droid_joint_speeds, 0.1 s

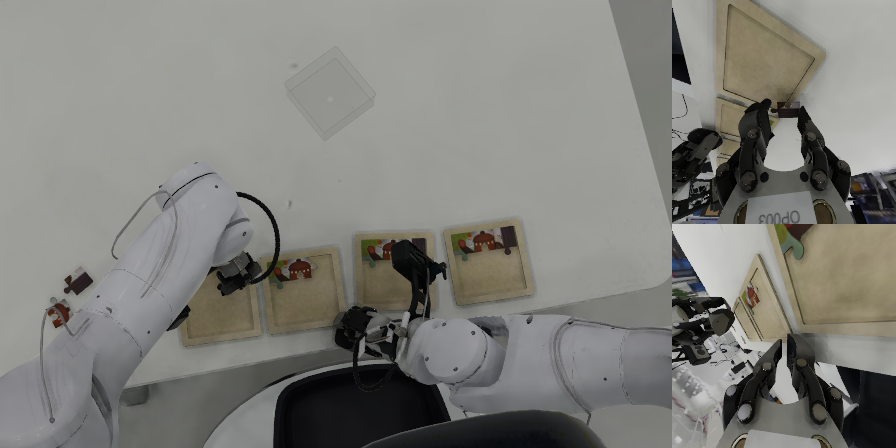R joints -52 -61 -11 -80 57 6 -17, 334 15 15, 43 56 -71, -42 -56 -71, 6. L joints 38 -73 -6 -53 -142 23 61, 436 150 35, -3 -1 -100, 90 44 -3, 34. Camera 131 59 1392, 24 -4 -97, -18 -98 0

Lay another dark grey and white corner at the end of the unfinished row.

[0.00, 0.00, 0.00, 0.00, 0.00, 0.00, 0.00, 0.94, -0.02, -0.21, 0.13, -0.04, 0.15, 0.04, -0.02, 0.72]
